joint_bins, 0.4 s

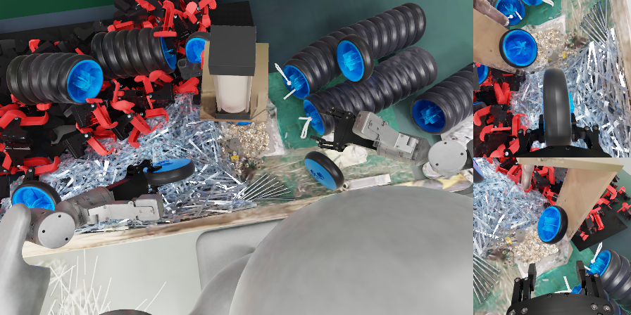R joints -28 29 14 -125 -1 11 57, 350 -167 238, 56 69 -46, 83 -47 30, 55. L joints 44 59 -23 -124 0 -6 -51, 299 230 215, 39 -61 -69, -87 0 -49, 31. Camera 115 74 944, 26 -4 -96, -17 -99 0

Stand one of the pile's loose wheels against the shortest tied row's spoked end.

129 126 107 134 117 104 123 195 74 144 193 132 124 141 137 60
